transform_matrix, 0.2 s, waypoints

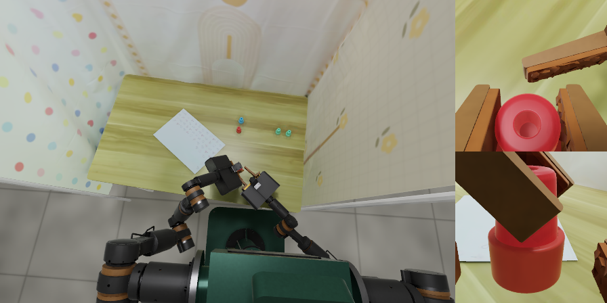R 357 73 101, 67 74 0, 74 -67 -1, 42. L 368 87 126, 38 -60 -71, -85 -53 -1, 17. Camera 176 123 1042, 28 2 -96, 7 -100 0
right matrix: 0.008 0.743 0.670 0.357 -0.001 -0.670 0.743 0.073 1.000 -0.007 -0.005 0.101; gripper: 0.042
left matrix: 0.370 -0.847 0.383 0.368 -0.602 -0.532 -0.596 0.087 0.708 -0.010 -0.706 0.126; gripper: 0.017

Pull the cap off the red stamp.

right matrix: 0.011 0.743 0.670 0.335 0.006 -0.670 0.743 0.049 1.000 -0.004 -0.012 0.099
left matrix: 0.390 -0.827 0.405 0.396 -0.585 -0.562 -0.584 0.070 0.711 -0.009 -0.704 0.139; gripper: 0.002
